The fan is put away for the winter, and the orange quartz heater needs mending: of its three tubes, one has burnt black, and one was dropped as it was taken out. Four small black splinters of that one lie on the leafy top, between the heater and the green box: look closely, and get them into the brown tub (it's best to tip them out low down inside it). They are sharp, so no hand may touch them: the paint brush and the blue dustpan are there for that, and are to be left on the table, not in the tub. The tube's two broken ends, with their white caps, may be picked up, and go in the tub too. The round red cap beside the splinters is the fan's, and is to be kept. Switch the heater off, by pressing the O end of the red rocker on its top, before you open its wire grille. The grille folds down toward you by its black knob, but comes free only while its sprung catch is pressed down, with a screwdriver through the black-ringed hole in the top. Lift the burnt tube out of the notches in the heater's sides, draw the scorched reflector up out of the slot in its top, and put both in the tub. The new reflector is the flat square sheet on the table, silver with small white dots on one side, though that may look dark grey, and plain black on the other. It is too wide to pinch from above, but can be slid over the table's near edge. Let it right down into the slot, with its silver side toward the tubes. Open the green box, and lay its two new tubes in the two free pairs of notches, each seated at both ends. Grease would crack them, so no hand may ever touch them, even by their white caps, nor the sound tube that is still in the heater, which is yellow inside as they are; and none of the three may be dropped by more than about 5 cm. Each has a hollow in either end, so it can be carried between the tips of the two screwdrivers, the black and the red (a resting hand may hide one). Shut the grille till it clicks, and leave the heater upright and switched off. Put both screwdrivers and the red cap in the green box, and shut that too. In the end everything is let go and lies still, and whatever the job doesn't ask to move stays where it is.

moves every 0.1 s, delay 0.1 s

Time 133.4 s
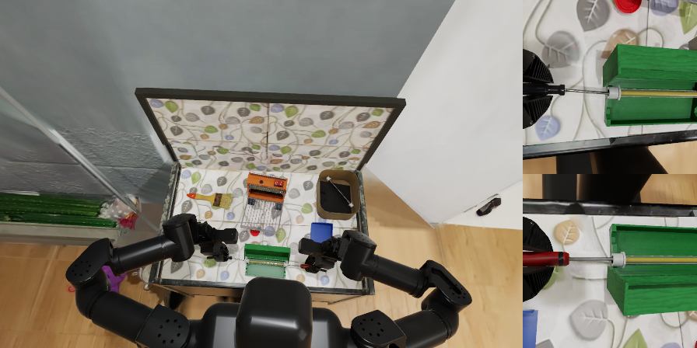C564 R544802301466593486508518598016e627727265 L462800308532593480492481402014e381715274

R500462504 L501463504
R500457504 L500457504
R500458514 L501458514
R501461523 L502461523
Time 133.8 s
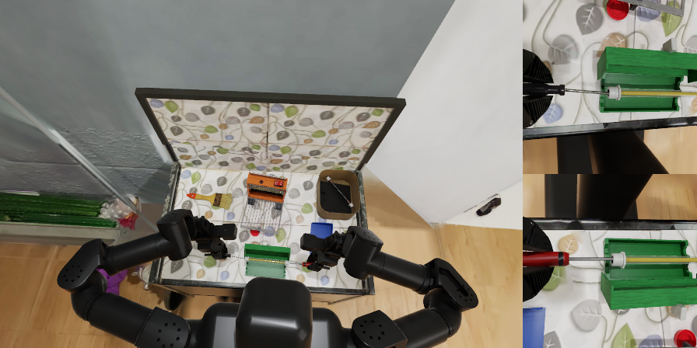C564 R545787301466593485508519598016e628723267 L462785309532592479492481402014e380711274

R501475532502501501490 L503475532
R501487537503501501490 L503487537503499500490
R502496529 L502495530
R501500530501500500490 L501499530
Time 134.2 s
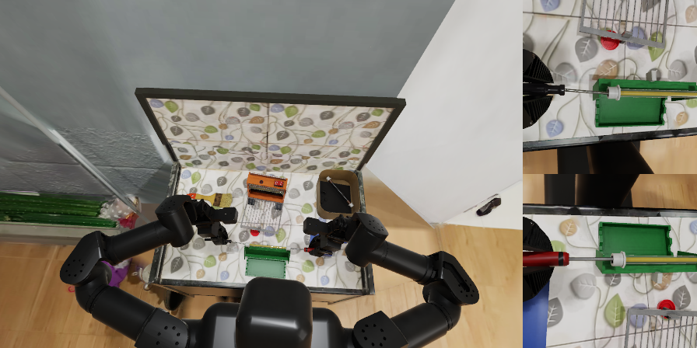C564 R545778313465593487509517598016e626719272 L463776321532593481492483402014e383708280

R501503534 L501502535501500500490e511508516
R501503529501500499490 L500504530e510508514
R500506528502501499490 L501507528501500499490
R498508529 L499509533501501500490
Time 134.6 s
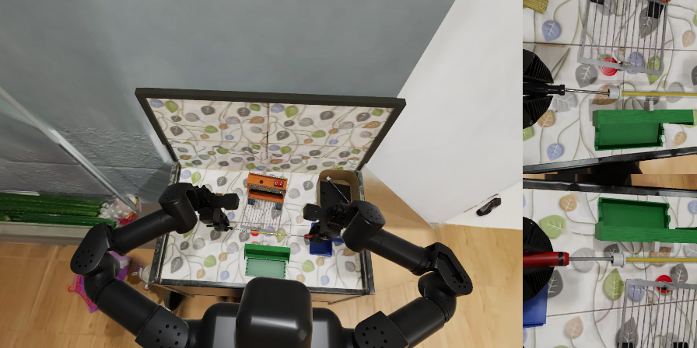C564 R546778326465593489508514599016e623718277 L464776334533593483492485401014e387710286

R498509527501502500490 L498511530500501500490
R497511525501503500490 L497514529501502500490
R495514525501503500490 L495516531501502500490
R495516523501503500490 L495517529500502500490
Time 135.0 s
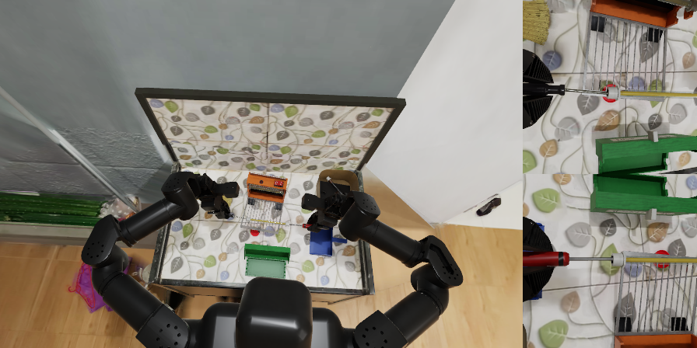C564 R545782337465593492511512599016e619720282 L463779347533593485489488401014e392711291

R495517522501503499490 L495518529500502500490
R494518523501503499490 L494520530501503501490
R493518522 L494520528
R495517521501502500490 L495519526500502500490
